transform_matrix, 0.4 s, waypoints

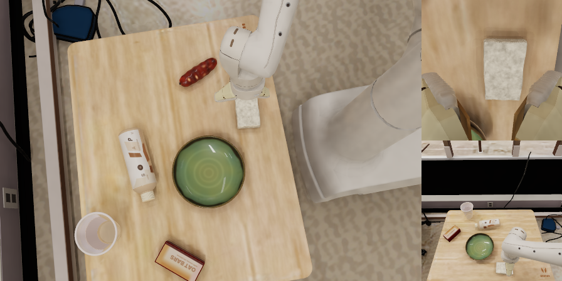R 360 -114 84, 2 -1 -100, -99 10 -2, 120. Camera 503 197 1048, -4 -21 -98, -98 18 0
matrix: -0.100 -0.995 0.018 0.360 -0.995 0.100 -0.006 -0.114 0.004 -0.018 -1.000 0.084; gripper: 0.120

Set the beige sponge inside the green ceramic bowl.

matrix: -0.105 -0.995 0.000 0.347 -0.995 0.105 0.002 -0.096 -0.002 0.000 -1.000 0.060; gripper: 0.119
